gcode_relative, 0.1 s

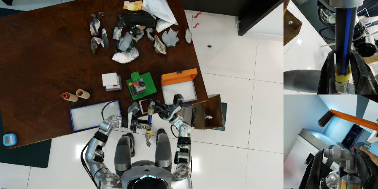R 320 -50 195, 51 70 50, 56 17 -81, 43. L 222 -33 115, -14 -99 -8, -53 1 85, 17. Camera 261 5 1189, 10 -1 -99, -5 -100 0

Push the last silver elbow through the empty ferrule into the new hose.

T1 G91 G1 X-0.5 Y0.4 Z-0.8 A0.0 B0.0 C0.2 S0.0
T2 G91 G1 X-0.7 Y0.2 Z-0.6 A0.0 B0.0 C0.0 S0.0
